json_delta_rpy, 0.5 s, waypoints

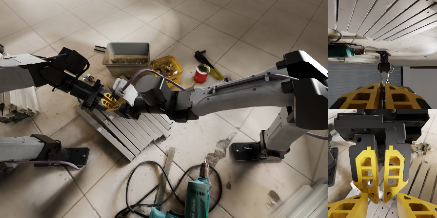R 152 149 162, 25 90 -35, 96 -27 0, 29. L 156 172 144, -23 -78 -58, 96 -26 -2, 4. Camera -82 -4 559, 47 -2 -88, -3 -100 1

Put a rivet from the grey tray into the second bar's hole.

{"right": {"position": {"x": -2.2, "y": 0.7, "z": 0.0}, "rotation": {"roll": 0.1, "pitch": 0.2, "yaw": 0.5}, "grip": 0.00}, "left": {"position": {"x": -0.3, "y": 0.1, "z": 0.0}, "grip": 0.00}}
